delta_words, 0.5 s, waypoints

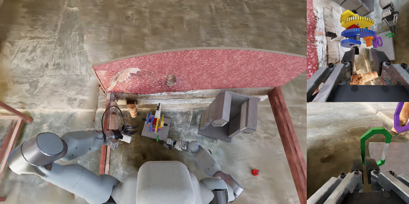R 41 1439 289, -87 44 23, 22 -7 97, 7. L -102 1084 297, 66 65 38, -22 66 -72, 31. Camera 1549, 0 91 40, 100 0 0

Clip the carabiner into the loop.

R left 28 up 10 away 10 tipnear 2 cw 1 tipleft 4 close 7 L right 0 open 1
